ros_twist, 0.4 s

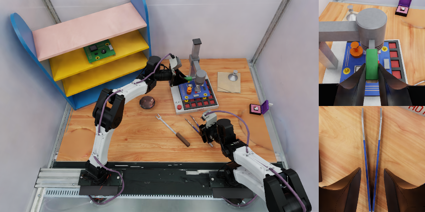R 230 -193 42, 68 46 -57, 55 -83 -1, 38. L 461 -104 185, 17 -97 -15, -98 -17 0, 18. Camera -180 -12 966, 52 4 -85, 2 -100 -4

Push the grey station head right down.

right_twist: {linear: {x: -0.001, y: 0.000, z: -0.001}, angular: {x: 0.00, y: 0.01, z: 0.00}}
right_gripper: {position: 0.038}
left_twist: {linear: {x: 0.000, y: 0.000, z: 0.000}, angular: {x: 0.00, y: 0.00, z: 0.00}}
left_gripper: {position: 0.000}
